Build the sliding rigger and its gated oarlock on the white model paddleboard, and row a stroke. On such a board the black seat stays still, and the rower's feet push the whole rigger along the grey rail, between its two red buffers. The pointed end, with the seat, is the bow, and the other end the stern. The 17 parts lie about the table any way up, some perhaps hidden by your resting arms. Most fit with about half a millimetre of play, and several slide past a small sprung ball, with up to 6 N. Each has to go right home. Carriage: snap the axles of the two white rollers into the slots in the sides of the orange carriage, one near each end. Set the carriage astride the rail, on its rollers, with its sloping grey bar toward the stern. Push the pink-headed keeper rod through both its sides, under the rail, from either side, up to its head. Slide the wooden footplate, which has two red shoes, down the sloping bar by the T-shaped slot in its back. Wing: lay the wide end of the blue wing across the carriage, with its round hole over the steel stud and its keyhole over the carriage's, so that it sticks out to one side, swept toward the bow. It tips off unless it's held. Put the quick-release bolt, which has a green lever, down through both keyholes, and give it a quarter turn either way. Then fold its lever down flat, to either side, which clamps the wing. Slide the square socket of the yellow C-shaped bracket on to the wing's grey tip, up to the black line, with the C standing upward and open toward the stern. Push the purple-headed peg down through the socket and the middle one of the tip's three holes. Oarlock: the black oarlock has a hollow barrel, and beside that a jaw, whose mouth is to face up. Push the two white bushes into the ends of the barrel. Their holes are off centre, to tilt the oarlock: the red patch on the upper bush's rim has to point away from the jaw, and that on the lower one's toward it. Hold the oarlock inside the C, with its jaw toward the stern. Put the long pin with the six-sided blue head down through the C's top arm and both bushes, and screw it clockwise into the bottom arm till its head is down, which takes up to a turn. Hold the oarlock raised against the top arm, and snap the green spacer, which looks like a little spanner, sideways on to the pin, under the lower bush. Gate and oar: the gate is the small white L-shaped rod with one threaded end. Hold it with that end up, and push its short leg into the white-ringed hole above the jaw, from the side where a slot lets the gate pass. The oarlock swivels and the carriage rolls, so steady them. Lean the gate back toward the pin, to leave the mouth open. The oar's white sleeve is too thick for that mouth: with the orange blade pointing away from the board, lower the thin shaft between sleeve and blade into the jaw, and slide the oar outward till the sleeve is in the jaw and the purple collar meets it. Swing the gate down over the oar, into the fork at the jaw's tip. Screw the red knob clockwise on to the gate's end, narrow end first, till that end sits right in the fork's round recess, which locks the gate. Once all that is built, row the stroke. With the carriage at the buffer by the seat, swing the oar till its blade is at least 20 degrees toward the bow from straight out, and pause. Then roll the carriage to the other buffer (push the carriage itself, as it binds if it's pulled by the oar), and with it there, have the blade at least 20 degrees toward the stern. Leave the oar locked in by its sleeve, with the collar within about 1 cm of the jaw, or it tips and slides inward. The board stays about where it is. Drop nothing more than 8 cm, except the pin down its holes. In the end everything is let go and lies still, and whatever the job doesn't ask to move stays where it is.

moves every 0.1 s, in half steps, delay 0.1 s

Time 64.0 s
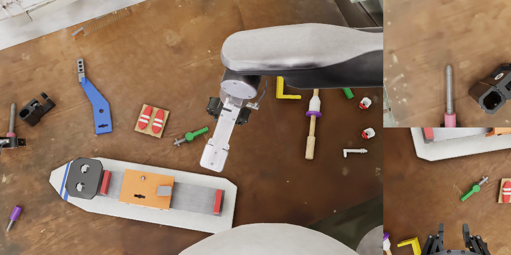C574 R521710316495600498405496532031e597612306 L391743311498597522600500508018e411638232

L501504498
L501504496
L501504496
L501504496
L501490496
L501476496
L498458493500498500490
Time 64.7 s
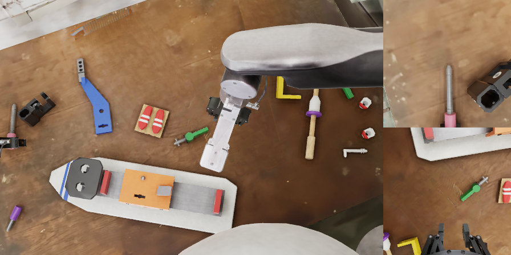C574 R521710316495600498405496532031e597612306 L392742310498598522600500507018e410637230

L498450488503496499490
L501446460509486493490
L503444432513478490490
L499454426511478487490
L506462436513482488490
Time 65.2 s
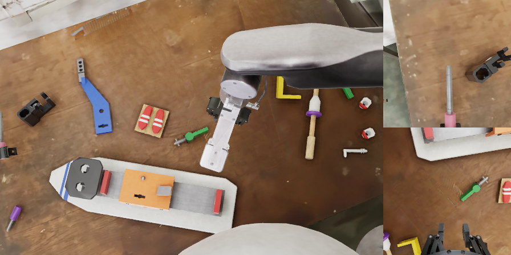C574 R521710316495600498405496532031e597612306 L393730300501596527598494519018e402629214

L505466438513482490490
L516480438510486487490
L522494438508488486490
L527502437506490485490
L529508438504492484490
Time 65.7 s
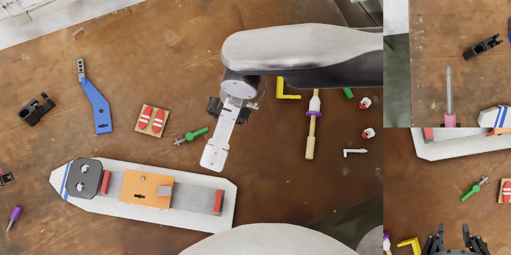C574 R521710316495600498405496532031e597612306 L398725282509593536593479531018e399629189

L532512440505492483490
L535516439505492483490e510520431
L521514457502496490490e508516454
L522514459502496490490
L531516448504494484490
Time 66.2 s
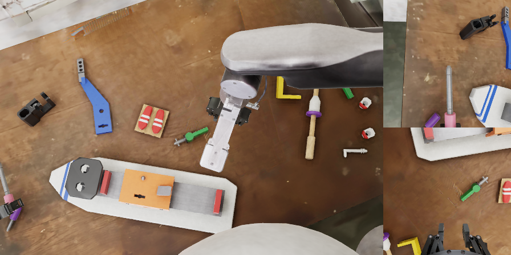C574 R521710316495600498405496532031e597612306 L405728270518590540588467534018e400631175

L535522434503494482490
L521516457500496489490
L523514458502496490490
L531514448503494486490
L535522432502492484490
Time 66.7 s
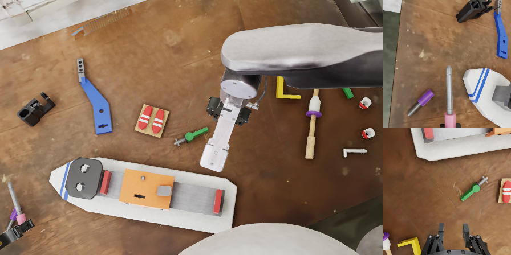C574 R521710316495600498405496532031e597612306 L413731257528585545581454537018e404632163

L523514458502496490490
L529512460500500489490
L544510455503502486490
L546516449501500486490
L555510464501510487490
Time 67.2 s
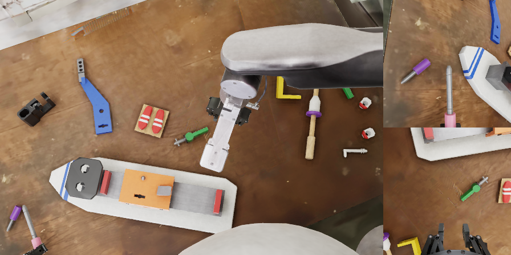C574 R521710316495600498405496532031e597612306 L422734246537579548574443536018e407632155

L567504477499520491490
L569502484499522491490
L571500489501524492490
L573500490500524494490
L576498491500524494490
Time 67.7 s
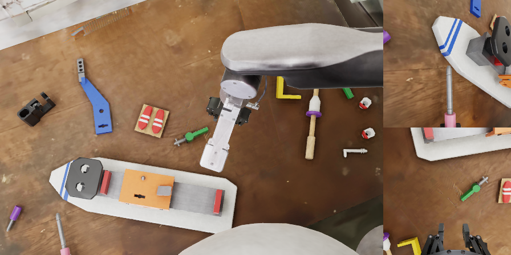C574 R521710316495600498405496532031e597612306 L439734242551576540576438521018e407632157

L576498491500526494490
L576496491501526492490
L575496491501526492490
L575498491500526494490
L569498493500524494490
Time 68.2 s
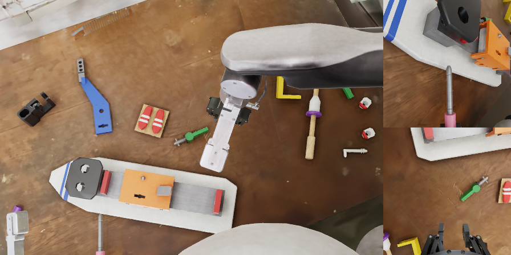C574 R521710316495600498405496532031e597612306 L458733240564572528574433503018e403633164

L559500493500522496490
L545500494500516496490e494516521
L538500498501512496490e496518516
L532502495499510497490
L528502500499510497490
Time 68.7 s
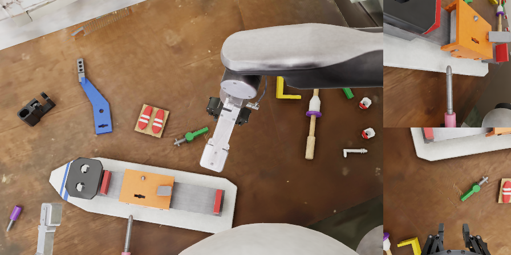C574 R521710316495600498405496532031e597612306 L469732240569570520572431493018e401636171

L523500502499508497490
L516500502
L511502500500504500490
L509502504
L509500510
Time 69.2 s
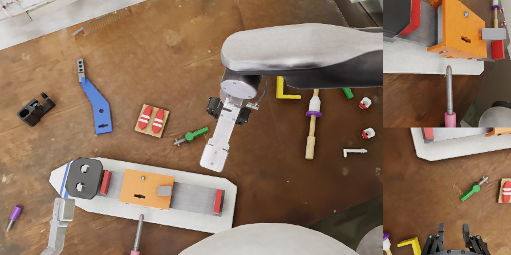C574 R521710316495600498405496532031e597612306 L473732241571569516571430489018e400637175

L506502513
L501502509
L499502504
hold
hold
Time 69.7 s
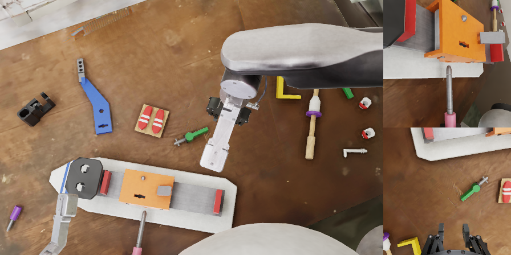C574 R521710316495600498405496532031e597612306 L474732243571569516571430489018e400638177

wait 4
L502502501
hold
L501500503
L500500504501502498490
L500500506
L500500506
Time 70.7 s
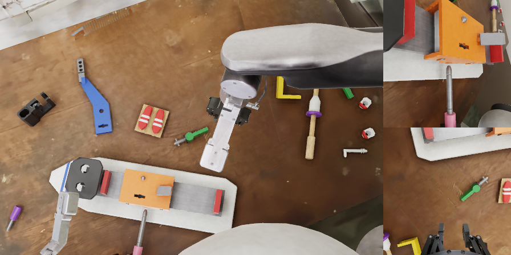C574 R521710316495600498405496532031e597612306 L474732243571568516570430489018e400638178

L502498505
L502500507
L500500506
L500500506
L499500508
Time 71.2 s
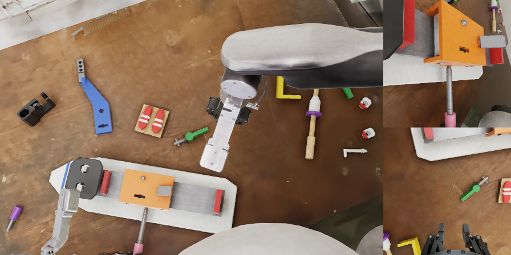C574 R521710316495600498405496532031e597612306 L474732245572568516570429488018e399639180

L499500508
L499498508
L500498506
L500498506
L499500504
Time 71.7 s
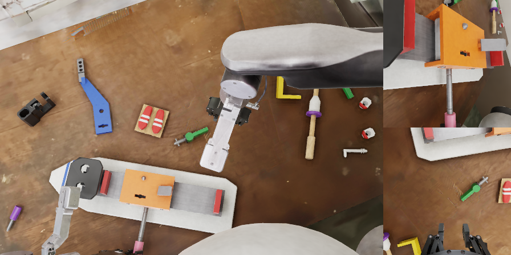C574 R521710316495600498405496532031e597612306 L475732246572568515570429488018e399639181

hold
hold
hold
hold
L501500509
L502500516
